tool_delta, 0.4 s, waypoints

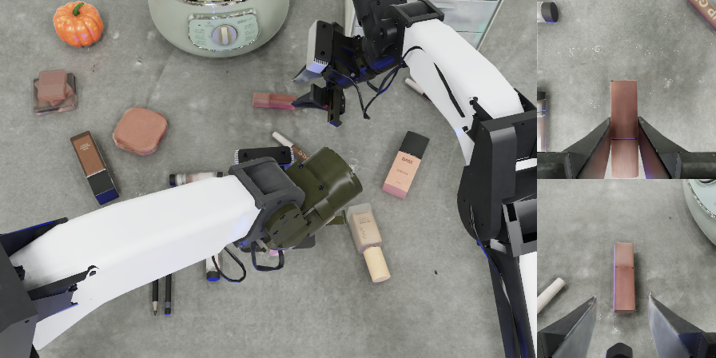R 46 656 514, -67 73 14, 9 -11 99, 38. L 6 652 279, -3 93 35, 100 0 8, 20. Camera 703, 0 88 48, 100 0 0

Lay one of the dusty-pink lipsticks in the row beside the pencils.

R500500500500500500501 L482502513500501499480
